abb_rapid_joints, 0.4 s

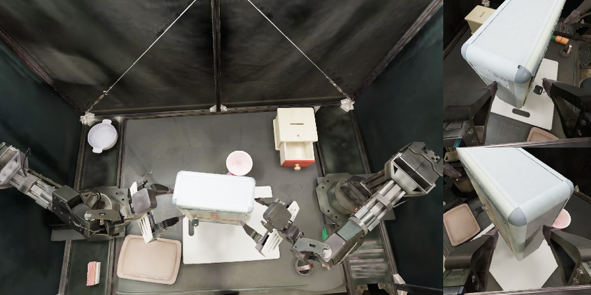R joints 35 -7 9 -57 77 86, -70 -65 332, 55 65 -52, 75 -66 -2, 66. L joints -33 -33 31 50 58 -67, -36 135 331, 24 -81 -53, -94 -32 6, 66. Camera -166 22 1066, 37 -3 -93, -6 -100 0
T_ROB_R: MoveAbsJ [34.6,-6.6,9.4,-57.4,76.6,86.0], vmax, fine, tool0;
T_ROB_R: g_MoveTo 65.6;
T_ROB_L: MoveAbsJ [-32.9,-33.3,30.8,50.0,58.2,-66.9], vmax, fine, tool0;
T_ROB_L: g_MoveTo 65.6;

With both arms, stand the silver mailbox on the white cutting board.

T_ROB_R: MoveAbsJ [34.2,-5.5,18.2,-62.2,71.6,94.3], vmax, fine, tool0;
T_ROB_L: MoveAbsJ [-32.6,-32.0,40.5,58.4,51.3,-76.3], vmax, fine, tool0;
T_ROB_L: g_MoveTo 65.3;
